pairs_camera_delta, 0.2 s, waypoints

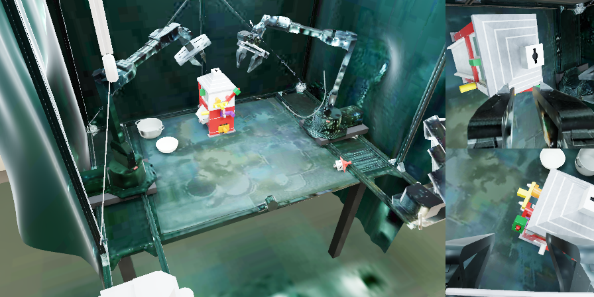R 92 -350 1412, -44 88 19, -71 -47 52, 54. L -86 -363 1379, 40 34 85, 81 -57 -15, 20. Camera 936, 0 -78 -62

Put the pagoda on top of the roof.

R: position x=+28 y=+5 z=-22 rotation rx=+2.3 ry=-4.8 rz=-6.2 grip=+1 | L: position x=+0 y=+0 z=+0 rotation rx=-0.1 ry=+0.0 rz=+0.0 grip=+1
